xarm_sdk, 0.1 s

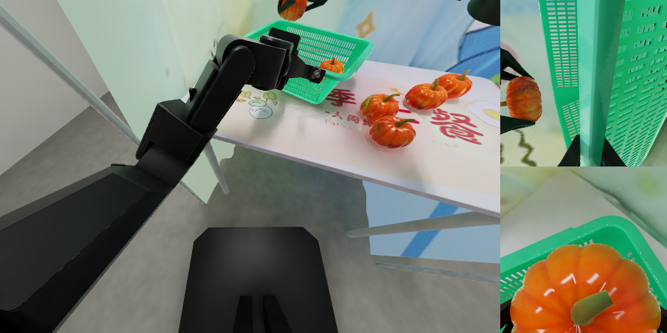R 850 -104 158, 57 38 -73, 44 -89 -11, 83. L 653 -70 104, 86 -40 -32, -25 21 -95, 13. Base. Camera 218 28 288, 50 0 -87, -1 -100 0
right.set_servo_cartesian([849.8, -104.0, 158.2, -171.3, -42.6, 20.5])
right.set_gripper_position(706)
left.set_servo_cartesian([653.3, -69.9, 104.0, -108.5, 4.5, -116.1])
left.set_gripper_position(108)
base.move(0.0, 0.0, 0.0)

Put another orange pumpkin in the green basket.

right.set_servo_cartesian([851.9, -98.5, 157.2, -171.3, -42.6, 20.5])
right.set_gripper_position(660)
left.set_servo_cartesian([653.3, -69.9, 103.8, -108.5, 4.5, -116.1])
left.set_gripper_position(73)
